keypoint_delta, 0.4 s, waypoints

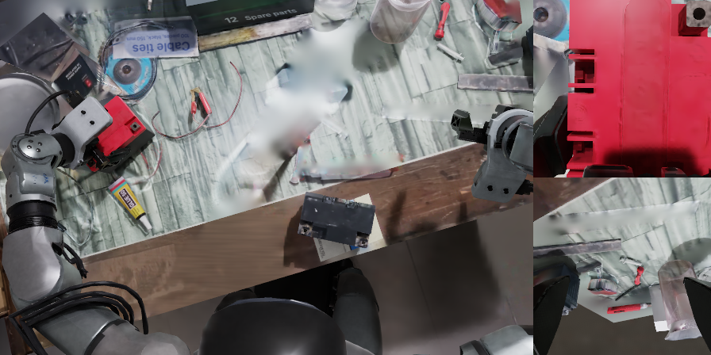R 276 691 168, 4 93 37, -98 -4 21, 81. L -303 801 182, 39 84 38, 64 5 -77, 69. Camera 864, -5 99 13, 100 5 0

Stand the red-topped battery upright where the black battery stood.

R500500500504500499496500501 L483507494468500534517504469
